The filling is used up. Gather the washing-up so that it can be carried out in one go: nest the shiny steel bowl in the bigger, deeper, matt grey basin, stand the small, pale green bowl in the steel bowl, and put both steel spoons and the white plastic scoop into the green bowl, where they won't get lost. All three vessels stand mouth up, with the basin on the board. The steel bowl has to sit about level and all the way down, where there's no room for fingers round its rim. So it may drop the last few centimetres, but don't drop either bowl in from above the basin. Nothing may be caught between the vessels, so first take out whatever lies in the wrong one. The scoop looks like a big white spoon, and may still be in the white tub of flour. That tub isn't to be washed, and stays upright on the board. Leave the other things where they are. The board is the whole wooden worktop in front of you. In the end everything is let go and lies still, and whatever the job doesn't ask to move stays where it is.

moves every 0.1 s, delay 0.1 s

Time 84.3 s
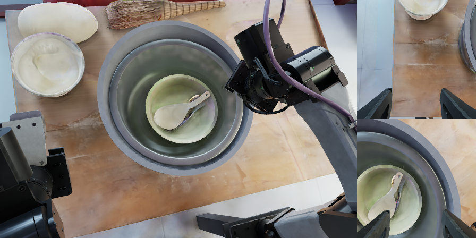C570 R579656310514595527587501450048 L476646270491588547598499521046

R511488498504493499500
R509488499505494500500
R510490499504495500500
R511491499504496500500
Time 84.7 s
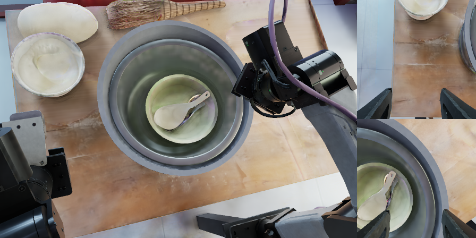C570 R583655309515595526590498457048 L476646270491588547598499521046

R512490499504496500500
R510490498505496501500
R507490499505497501500
R504490501505498502500
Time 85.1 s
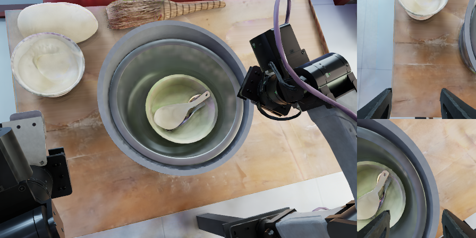C570 R586655308516595526591496459048 L476646270491588547598499521046

R501490503505499502500
R501491504505499502500
R501491504505499502500
R501491504505499502500
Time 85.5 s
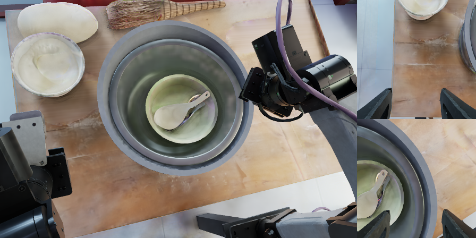C570 R586655307516595526592496460048 L476646270491588547598499521046

R501491503505500502500
R500493502504500502500
R499497502
hold
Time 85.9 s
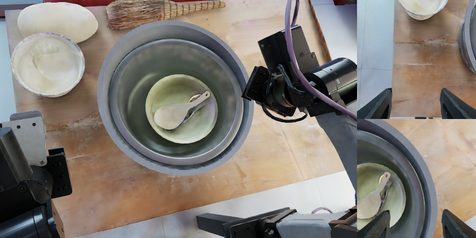C570 R586652308514594530592499461048 L476646270491588547598499521046

R500502501
R500502500
R500502500
hold
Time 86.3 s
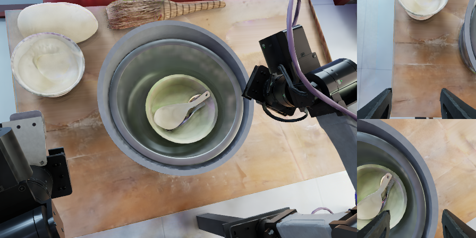C570 R586652308513594531592500461048 L476646270491588547598499521046

hold
hold
hold
hold
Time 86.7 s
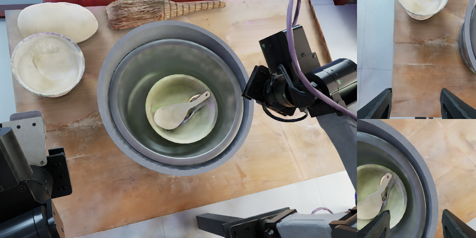C570 R586652308513594531592500461048 L476646270491588547598499521046

hold
hold
hold
hold
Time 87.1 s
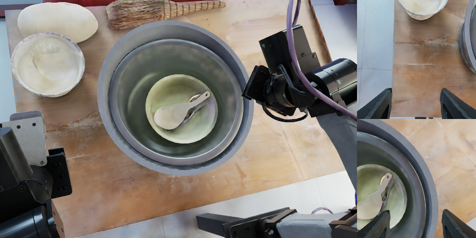C570 R586652308513594531592500461048 L476646270491588547598499521046

hold
hold
hold
hold
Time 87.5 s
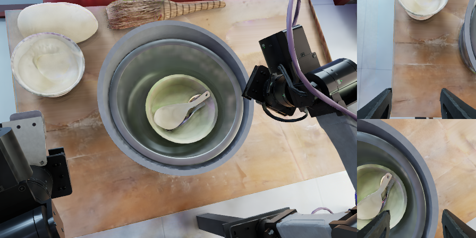C570 R586652308513594531592500461048 L476646270491588547598499521046

done
